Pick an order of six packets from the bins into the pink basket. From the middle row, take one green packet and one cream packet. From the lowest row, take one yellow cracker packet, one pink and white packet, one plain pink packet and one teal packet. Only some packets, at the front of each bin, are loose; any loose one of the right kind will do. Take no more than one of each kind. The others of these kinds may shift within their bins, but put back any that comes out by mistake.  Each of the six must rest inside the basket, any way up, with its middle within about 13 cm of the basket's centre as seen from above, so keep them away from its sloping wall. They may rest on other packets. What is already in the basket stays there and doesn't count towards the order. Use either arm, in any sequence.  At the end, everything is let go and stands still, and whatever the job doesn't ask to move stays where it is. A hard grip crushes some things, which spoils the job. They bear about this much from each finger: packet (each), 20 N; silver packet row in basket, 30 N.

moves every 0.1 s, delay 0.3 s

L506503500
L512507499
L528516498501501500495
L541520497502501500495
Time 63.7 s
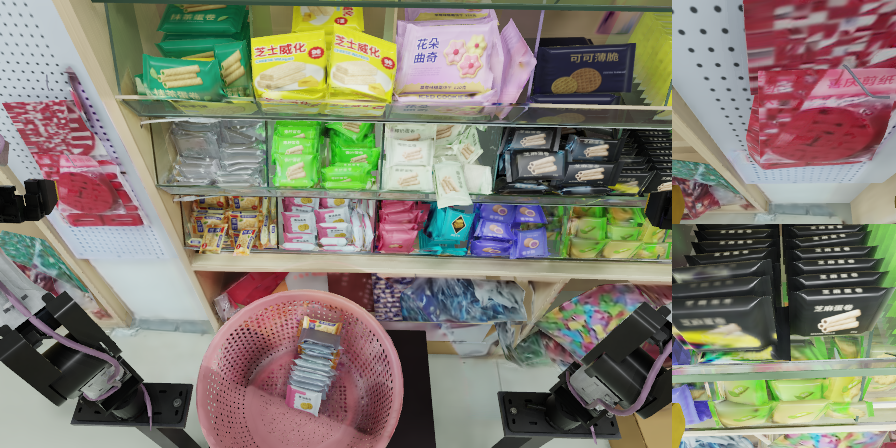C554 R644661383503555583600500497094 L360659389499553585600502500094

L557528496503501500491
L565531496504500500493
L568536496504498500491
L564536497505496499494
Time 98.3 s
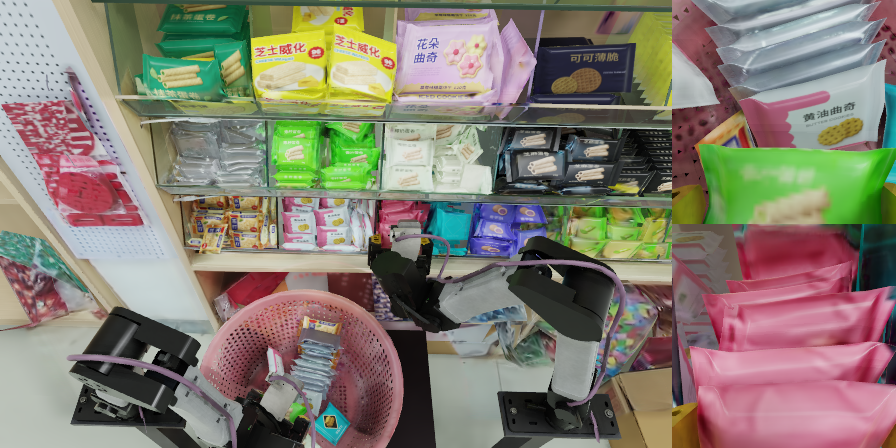C554 R529711398501525597600498499073 L473753321531578554588497453078

R501500501500500500494 L486470499500501504500
R501500501500500500494 L485451497500501503500
R501500501500500500507 L477435510500499502500
L468430522501499503500
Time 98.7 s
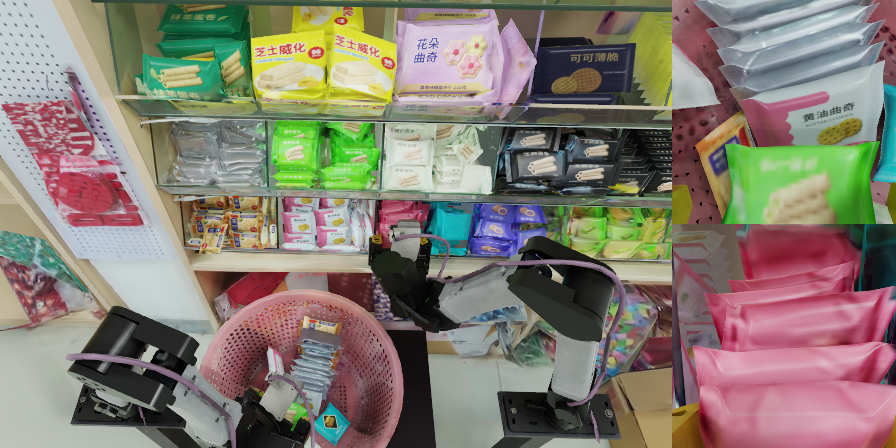C554 R528711398501525597600498499069 L473751321531578554588497453088

R501497499 L453434543503498506500
R501493496 L443441558504498509500
R501487487 L437448563505500512500
R501480479 L436453561505502514500
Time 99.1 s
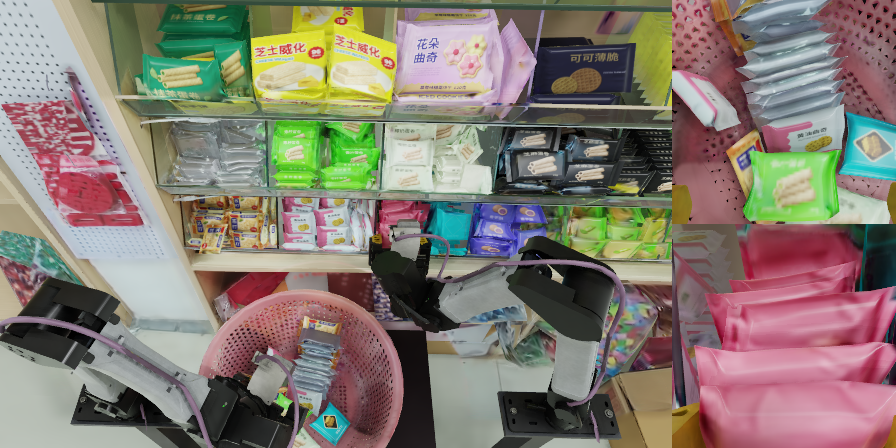C554 R528711398501526597600498500068 L471729323536577553588489454088

R502476469 L445461549503505514500
R502474461 L456465539502508512500
R505479466502503501500 L473474523500510510500
R510486476501504500500 L484482513499511507500
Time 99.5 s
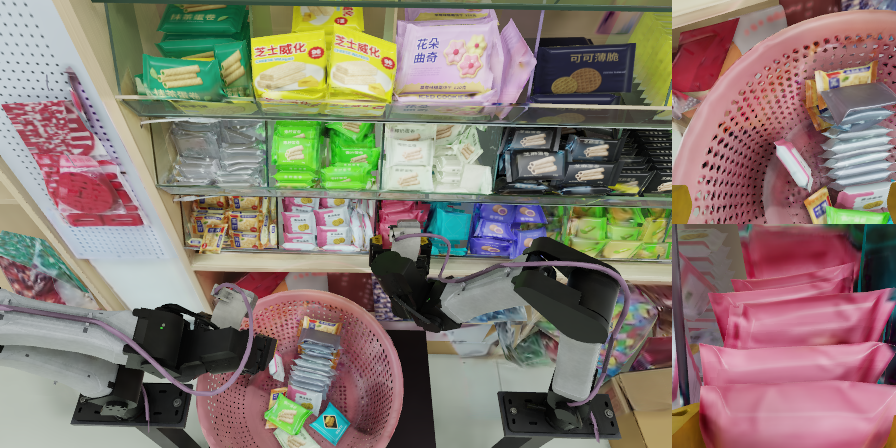C554 R528709396500527596600497501068 L454709346531574559593490464088

R512492487501505500500 L495492502499511506500
R510492493501505500500 L500496497499509503500
R507491494502504502500 L502497496499507501500
R505489495503503502500 L502496497499504500500
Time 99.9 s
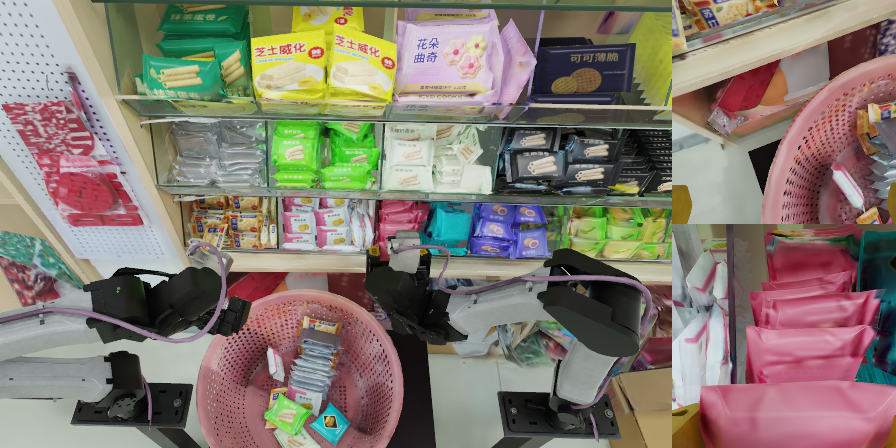C554 R526705387499527596600497502068 L444700357526575561593497463088

R503487495503502503500 L503496498500503499500
R503488496503502503500 L502495498
R503489497502501503500 L502496499
R503493498 L502497499
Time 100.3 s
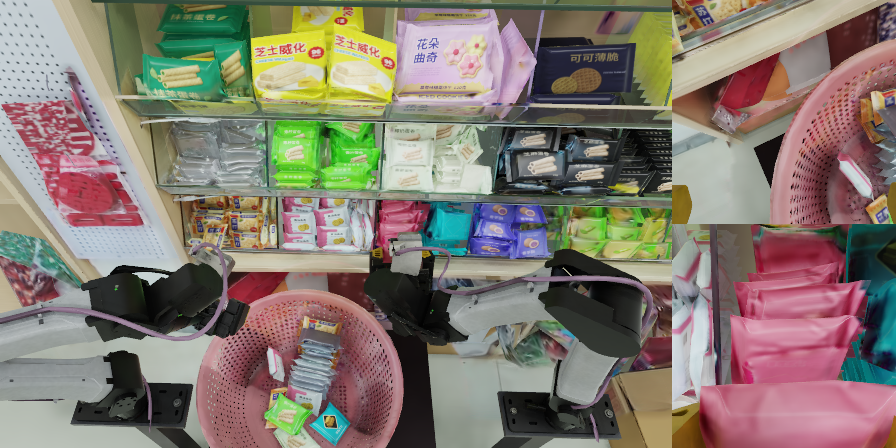C554 R528706386501528596600495500068 L444700356527577558591500458088

R502498499 L502498500
R501502499 L501498500
R501503499
R501503499
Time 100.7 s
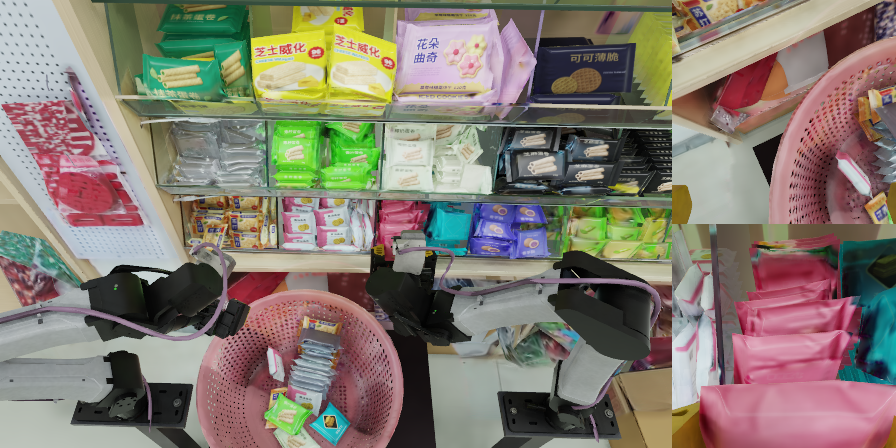C554 R528702386502525597600498499068 L445700356527577558590500457088

R501503500
R501503500
R500502500
hold
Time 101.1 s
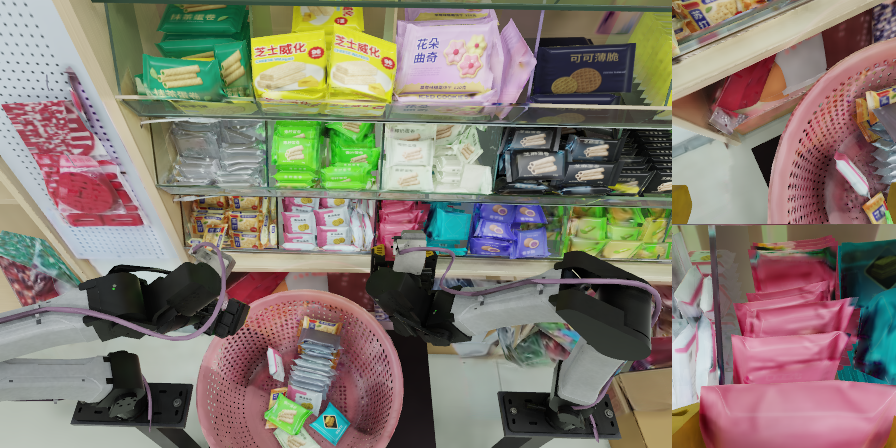C554 R529702386502525597600498499068 L445699356528577558590499457088

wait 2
R497503495498499499500
R494505490496497498500
R487511475491494497500
R480515464487491496500
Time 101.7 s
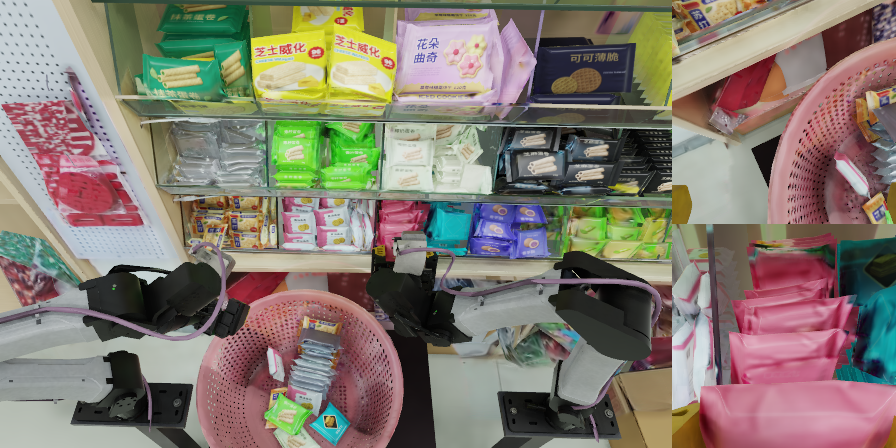C554 R529702385502525597600498499068 L445699356528577558590499457088

R472519449481487496500
R470525440477485494500
R471532434473484491500
R473539431471484488500
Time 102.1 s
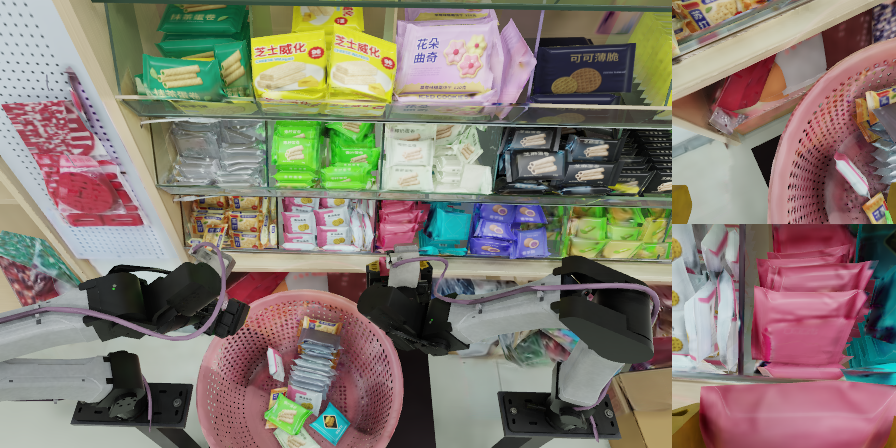C554 R524706377496533594600493507068 L445699356528576558590499457088

R475544430471484486500
R477546429470484485500
R476544428470484485500
R475541428470484486500
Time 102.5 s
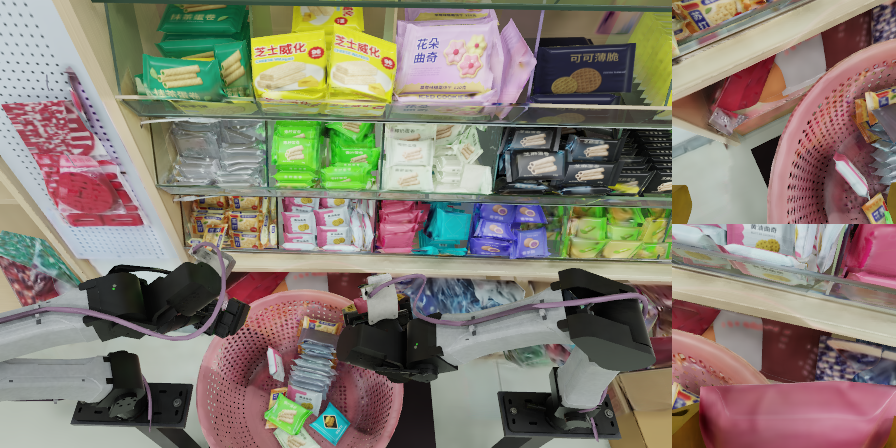C554 R512712356480554582596493528068 L445699356528576558590499457088

R474542428471484486500
R475544429472484486500
R479553441476486487500
R483561453480488489500
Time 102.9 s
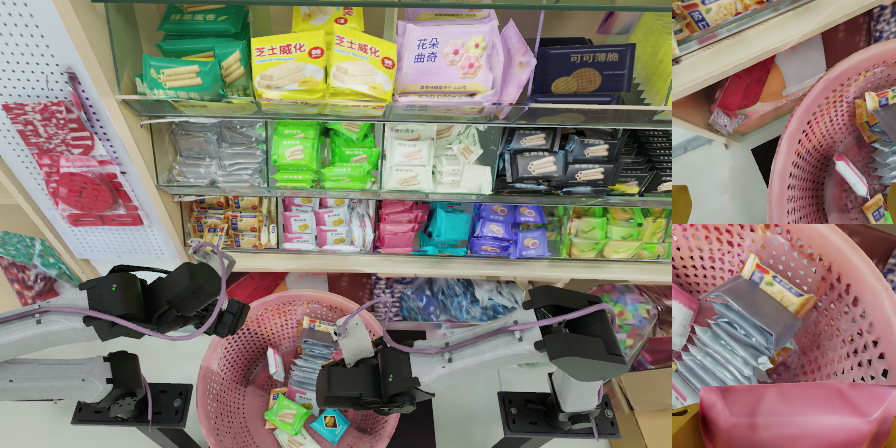C554 R502723334474576559588493548068 L445699356528576558590499457088

R489565472485492491500
R489564484490494495500
R488548491493496498500
R488536496496497501500
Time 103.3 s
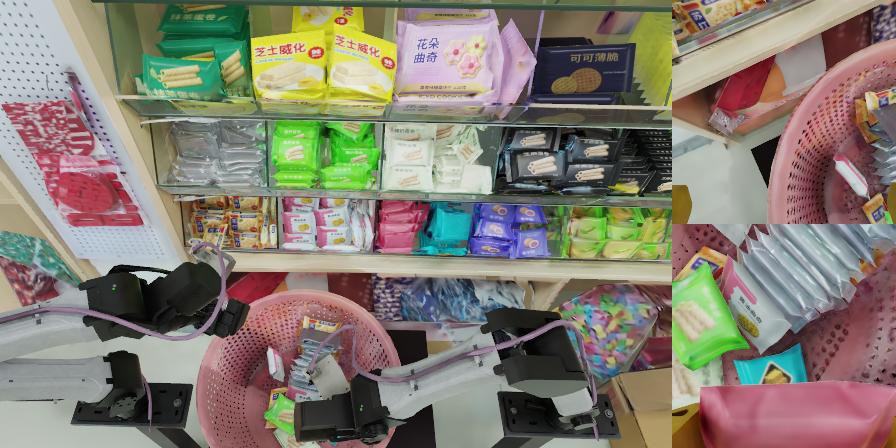C554 R495738317477590537580496560068 L445699356528576558590499457088

R492522498497498501500
R495514499
R499511501499499498514
R502511501499499497512
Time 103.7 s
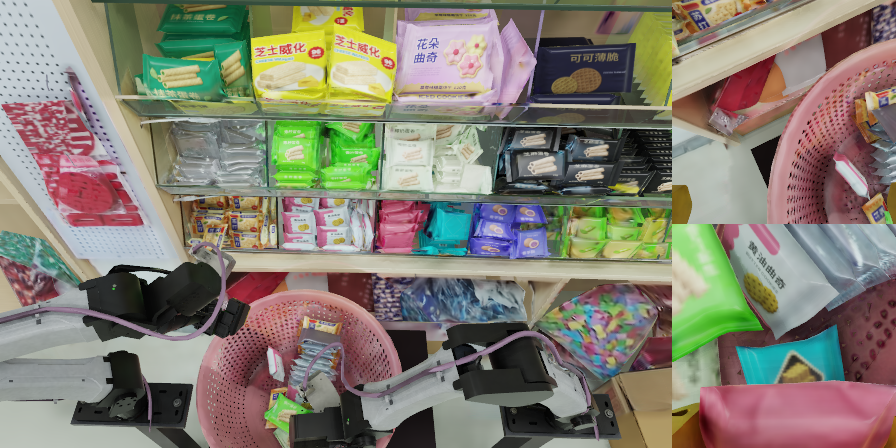C554 R493752314477592531578498563068 L445699356528576558590499457088

R504504501499499496507
R505498501499499496500
R506478499500499497500
R506458498
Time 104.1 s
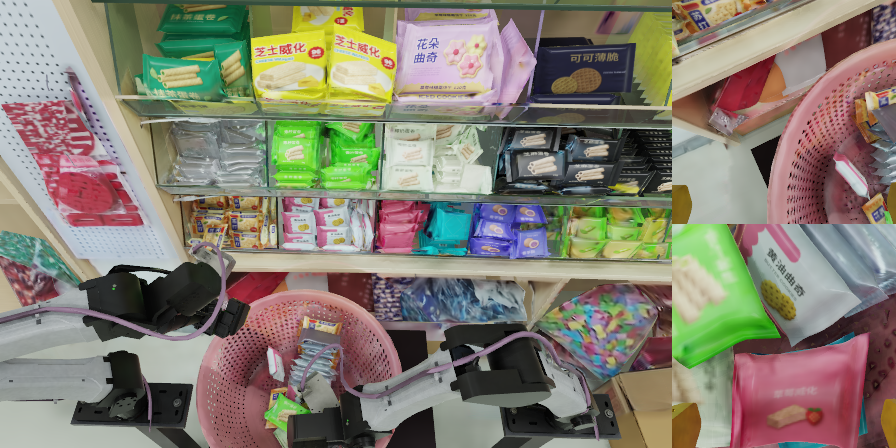C554 R491752313475592530578501563080 L445699356528576558590499457088

R510435500500500500500
R511417502501502502500
R528418514503504503500
R545428525506506503500
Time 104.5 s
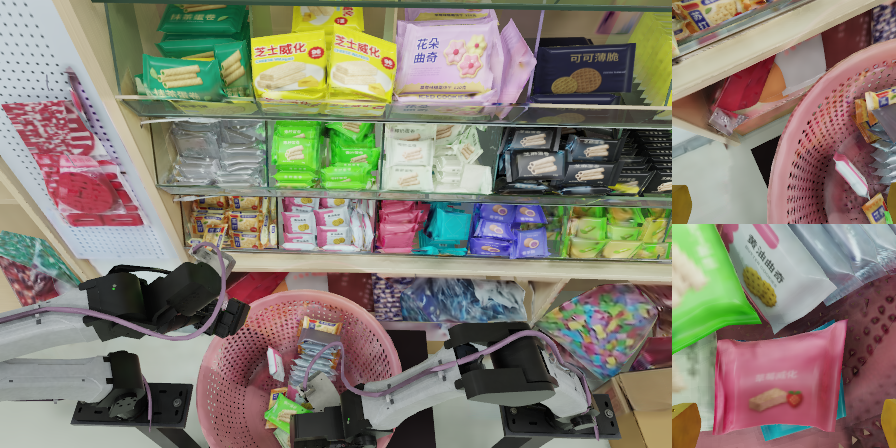C554 R494749313479593530577497563080 L445699356528576558590499457088

R565444538509509502500
R576457548511511501500
R576461554512513502500
R573460554512513503500
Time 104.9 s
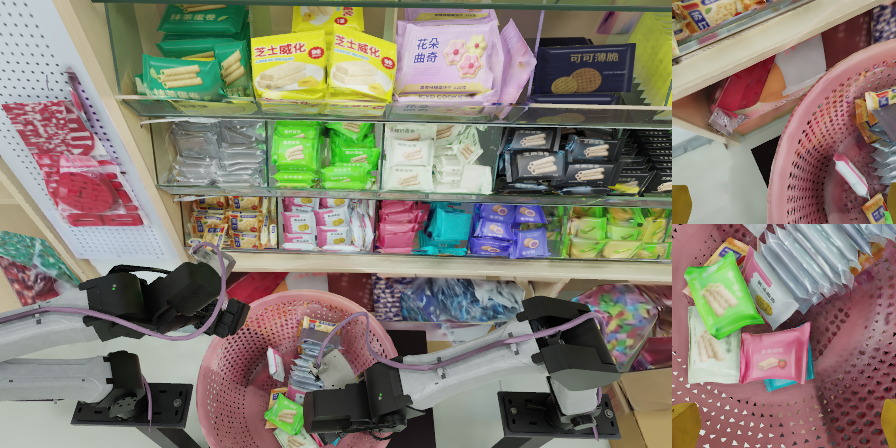C554 R500724316471590532578503562080 L445699356528576558590499457088

R570459552513512504500
R570460552513511503500
R557471554512508501500
R543480555511507499500
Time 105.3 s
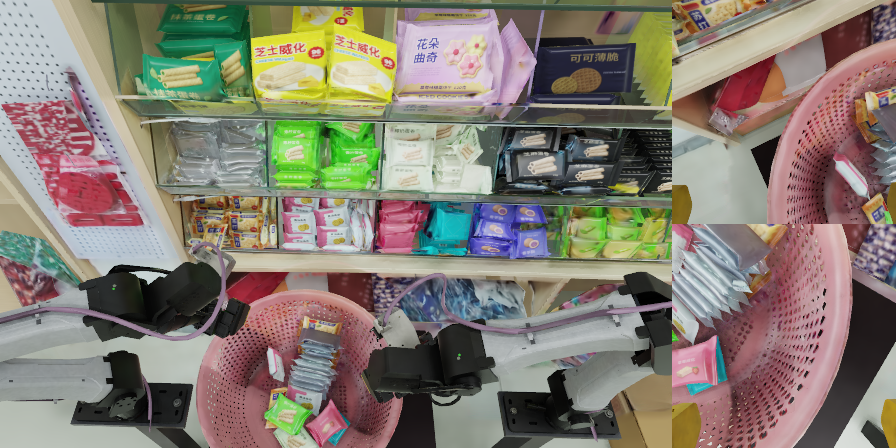C554 R524710331472586543585502552080 L445699356528576558590499457088

R524492543508503497500
R509498531506500497500
R500499516504497498500
R497499507503497500500
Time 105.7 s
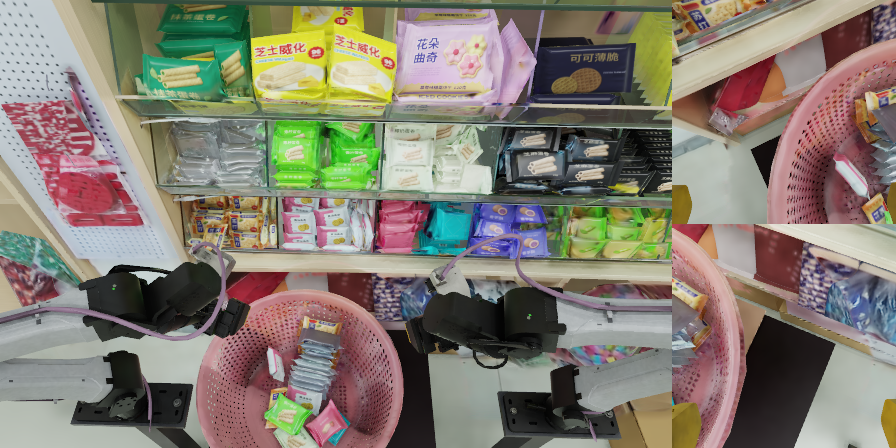C554 R542700348474579555592503540080 L445699356528576558590499457088

R497500502
R499500501
hold
hold
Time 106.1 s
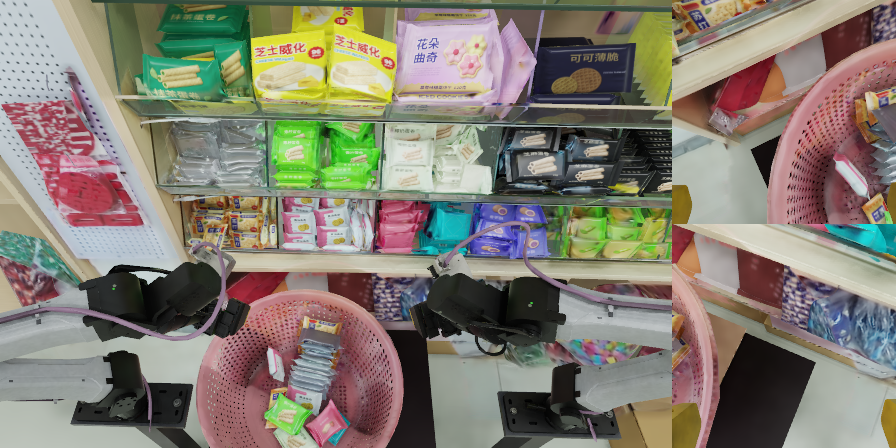C554 R543700353475578558591499541080 L445699356528576558590499457088

hold
hold
hold
hold
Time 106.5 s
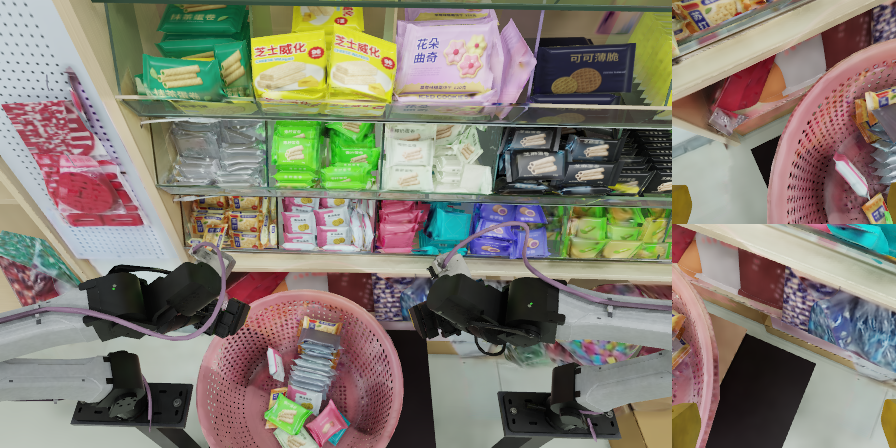C554 R543700353475578558591499541080 L445699356528576558590499457088

hold
hold
hold
hold
hold
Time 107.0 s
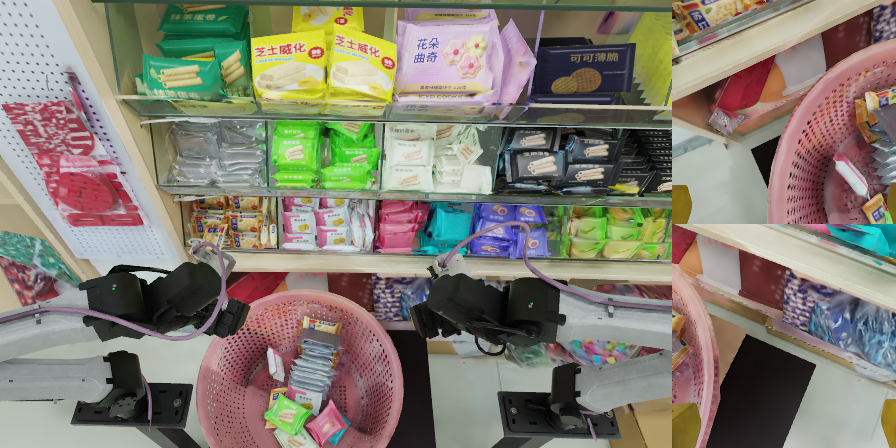C554 R543700353474577558591499542080 L445699356528576558590499457088

hold
hold
hold
hold
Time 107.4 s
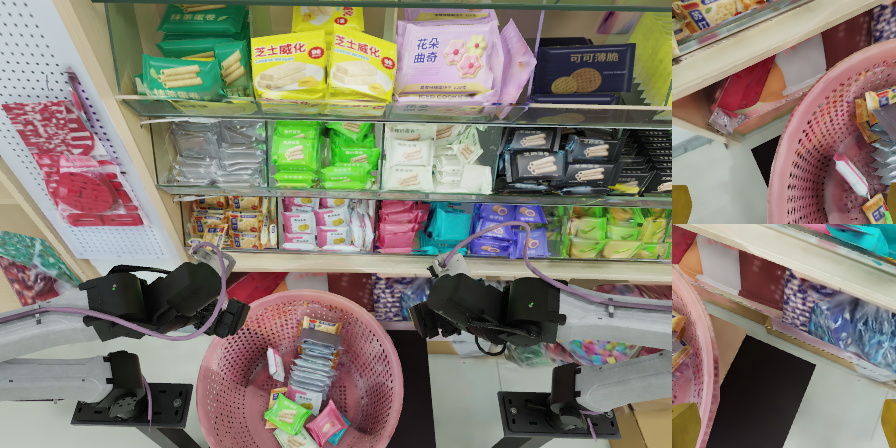C554 R543700353474577558591499542080 L445699356528576558590499457088

hold
hold
hold
hold
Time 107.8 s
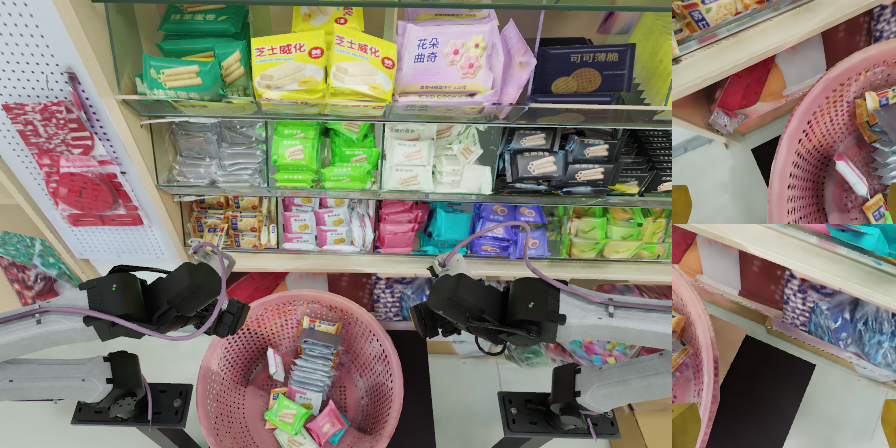C554 R543700353474577558591499542080 L445699356528576558590499457088

done
